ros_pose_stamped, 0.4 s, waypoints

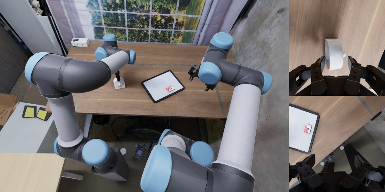R 332 -255 325, 3 -2 -100, -69 -73 -1, 85. L 546 224 99, -27 -8 -96, -92 -26 28, 49. Camera -150 33 981, 52 0 -85, 2 -100 2
right_pose: {position: {x: 0.3316, y: -0.2548, z: 0.3250}, orientation: {x: 0.929, y: -0.369, z: 0.018, w: 0.003}}
right_gripper: {position: 0.0849}
left_pose: {position: {x: 0.5459, y: 0.2239, z: 0.0990}, orientation: {x: 0.789, y: -0.598, z: -0.086, w: 0.113}}
left_gripper: {position: 0.0490}

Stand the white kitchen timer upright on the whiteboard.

right_pose: {position: {x: 0.3315, y: -0.2548, z: 0.3249}, orientation: {x: 0.929, y: -0.369, z: 0.018, w: 0.003}}
left_pose: {position: {x: 0.5394, y: 0.2214, z: 0.0831}, orientation: {x: 0.789, y: -0.598, z: -0.087, w: 0.113}}
